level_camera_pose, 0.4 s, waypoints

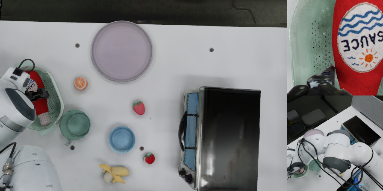R -399 994 31, 1 100 -1, 93 0 37, 68. Camera 1061, 3 100 5, 100 -3 0
R400749258501600499593500537068

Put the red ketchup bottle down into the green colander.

R400755258500600500593500537028
